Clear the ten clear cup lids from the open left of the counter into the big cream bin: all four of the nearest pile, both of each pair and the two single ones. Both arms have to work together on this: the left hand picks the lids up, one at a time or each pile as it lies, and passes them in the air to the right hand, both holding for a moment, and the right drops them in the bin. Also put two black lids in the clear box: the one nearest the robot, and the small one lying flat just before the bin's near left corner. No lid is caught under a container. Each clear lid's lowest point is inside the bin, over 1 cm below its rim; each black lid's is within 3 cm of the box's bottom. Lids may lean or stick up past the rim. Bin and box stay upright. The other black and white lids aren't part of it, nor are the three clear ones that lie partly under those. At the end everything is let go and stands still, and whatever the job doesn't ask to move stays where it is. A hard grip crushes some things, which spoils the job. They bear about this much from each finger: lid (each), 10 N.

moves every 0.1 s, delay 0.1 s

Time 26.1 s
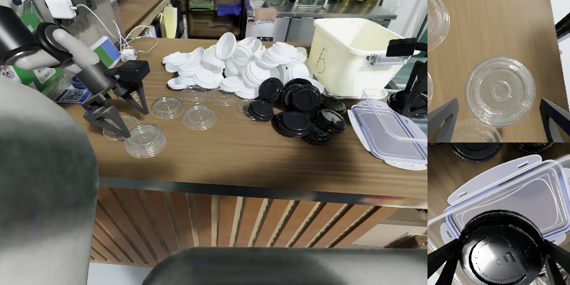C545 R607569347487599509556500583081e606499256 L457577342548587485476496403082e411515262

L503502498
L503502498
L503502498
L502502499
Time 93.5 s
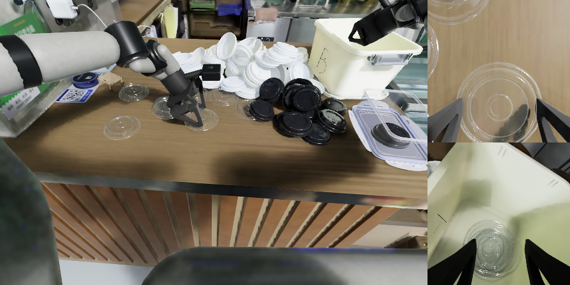C545 R607553417498560580586461531048e598545295 L493589363550587497492501400072e426522288

R483471492509487495500 L502475500499501497500
R480480488510483494500 L504471502499502496500
R482494484508484494500 L504469504500502496500
R477499482508484493500 L506471504500501497500
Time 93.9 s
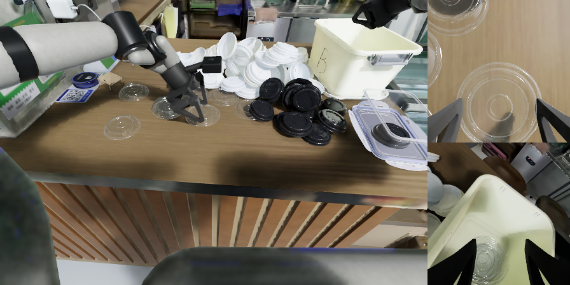C545 R601540414489548587577449539048e603546290 L494583362552585493491498400072e426521288

R476498482508484493500 L507473505500501497500
R476501481509484493500 L510473505499502496500
R476503480509484494500 L512474505499502496500
R475507480508484494500 L513476505499502496500
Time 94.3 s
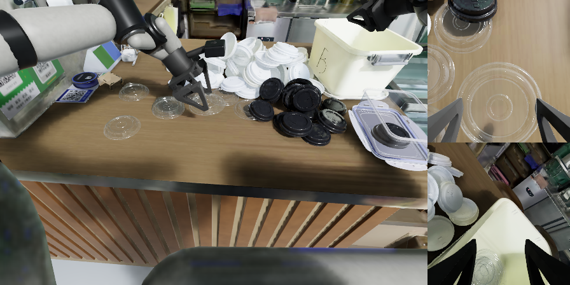C545 R591536407474538589561435545048e609552282 L497575363556583492489497401072e427519289

R475508480508484493500 L514476505499502496500
R475507480509484493500 L515476505499501496500
R475508479509484494500 L515477505499501496500
R475510479508484494500 L516477505499502496500
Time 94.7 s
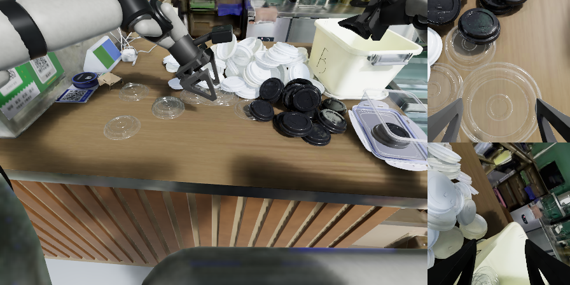C545 R581536399458528586544423547048e612557275 L503569365559580489488496401072e430519292

R475510479508484493500 L516478506499502496500
R475509480509484493500 L517479506500502496500e508503509
R476508480509484493500 L518479505500502496500e508503509
R477509480509484493500 L518481505499502496500
